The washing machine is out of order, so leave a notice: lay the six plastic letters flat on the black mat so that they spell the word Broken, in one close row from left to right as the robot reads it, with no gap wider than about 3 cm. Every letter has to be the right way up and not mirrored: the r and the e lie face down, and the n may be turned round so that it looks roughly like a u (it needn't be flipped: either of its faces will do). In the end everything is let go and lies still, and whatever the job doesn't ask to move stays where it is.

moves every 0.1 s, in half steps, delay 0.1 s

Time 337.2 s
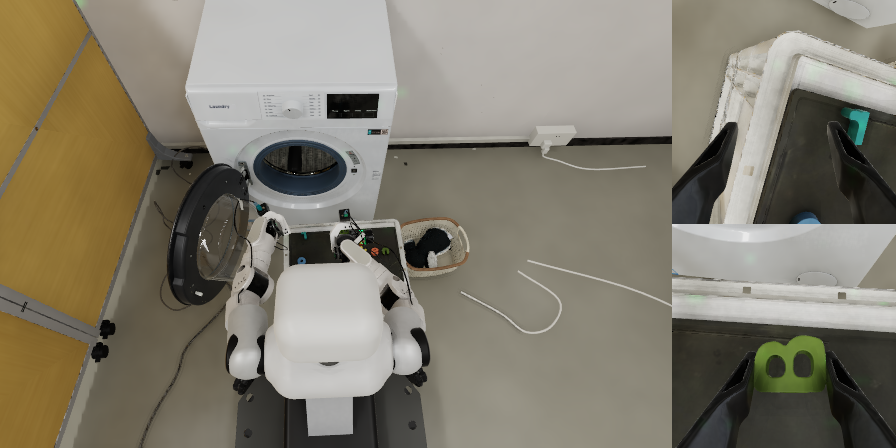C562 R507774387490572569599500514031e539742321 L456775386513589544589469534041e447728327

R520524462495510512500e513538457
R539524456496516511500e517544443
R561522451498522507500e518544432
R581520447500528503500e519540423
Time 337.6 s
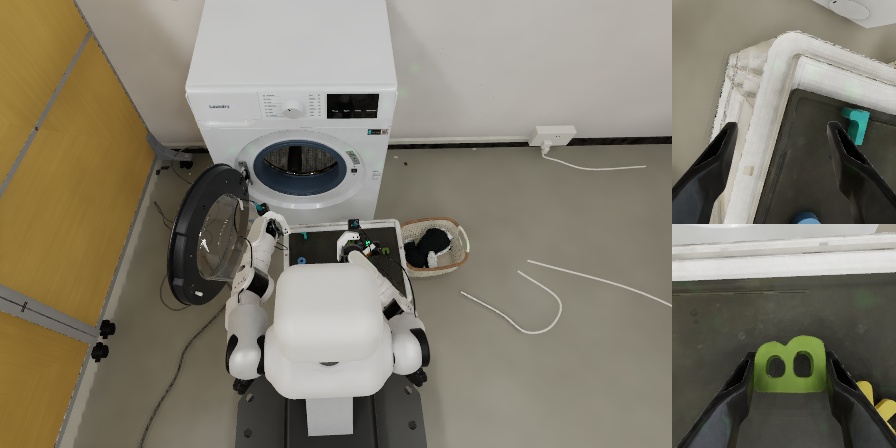C562 R513778379491573568600507505031e541749311 L456775386513589544589469534041e447728327

R598516445499532498500e518532422
R604512443499532493500e516524426
R600506444498530488500e514516433
R580502453498524488500e510508450
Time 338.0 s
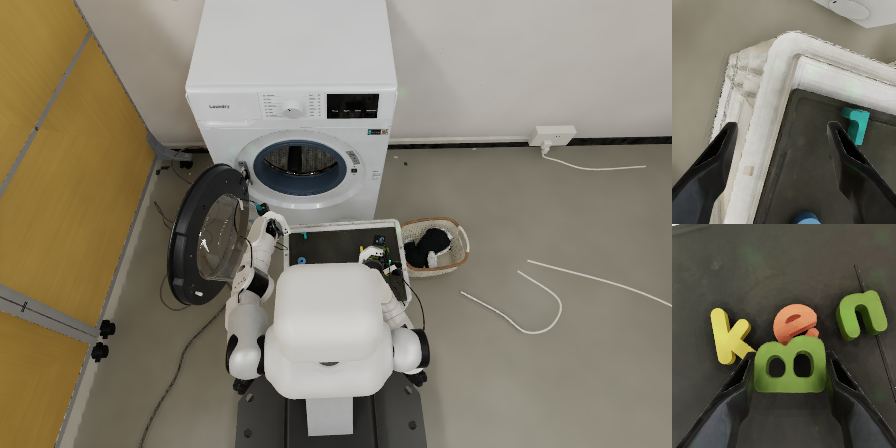C562 R533781368509572568598504483031e545756296 L456775386513589544589469534041e447728327

R549500471499516493500e507504471
R518500487499506498500e504502489
R503498497
hold
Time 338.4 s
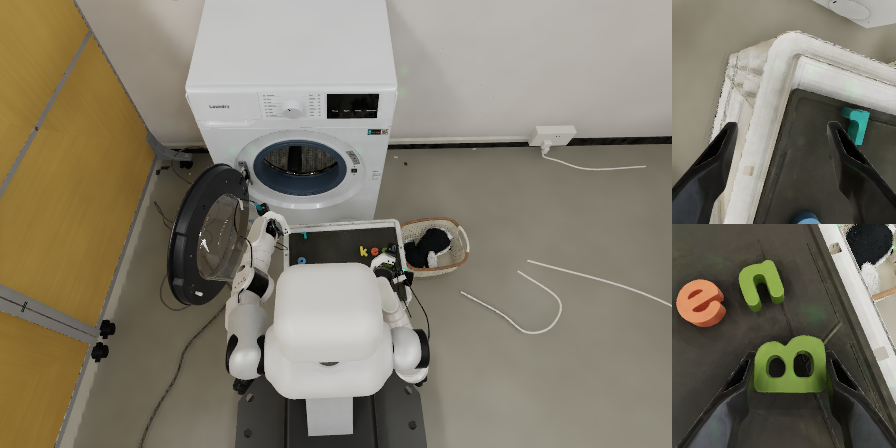C562 R542781363518572567597499474031e546757290 L456775386513589544589469534041e447728327

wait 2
R501502502
R501506502
R500508500
R499508498e468508490
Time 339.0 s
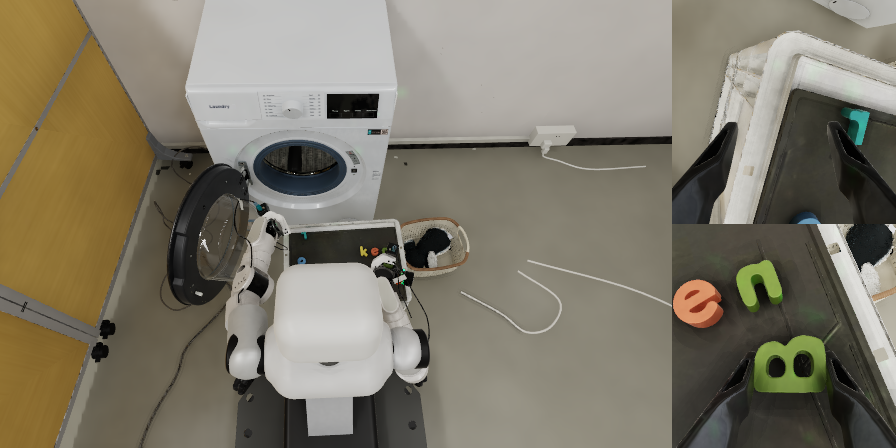C562 R542782363519572567597499474031e545757290 L456775386513589544589469534041e447728327

R499508498e464508489
R499510498
R500508500
R500508500
